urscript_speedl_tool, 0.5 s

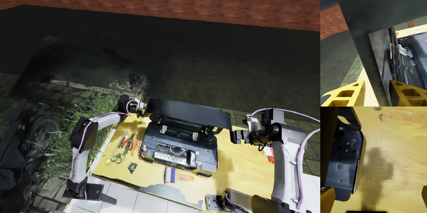R 439 591 303, 2 92 39, 100 -1 -4, 94. L -41 666 537, 100 3 -7, -7 25 -96, 25. Camera 904, 2 76 65, 100 -3 0

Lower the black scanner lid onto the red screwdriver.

speedl(in_tool([-0.004, 0.000, -0.002, 0.00, -0.02, -0.01]), a=5) # right
rq_move(0) # right
speedl(in_tool([-0.002, 0.081, -0.011, 0.07, -0.03, 0.52]), a=5) # left
rq_move(201) # left
